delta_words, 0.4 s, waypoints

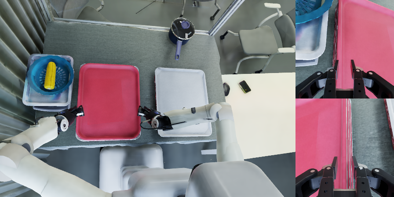R 175 1027 257, -30 77 57, 94 34 4, 29. L -169 1027 243, 25 77 59, 94 -34 4, 29. Camera 1140, 19 94 29, 98 -19 0

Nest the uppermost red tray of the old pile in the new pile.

R left 11 down 4 near 2 tipaway 0 open 1 L left 10 down 4 near 2 tipaway 0 open 1
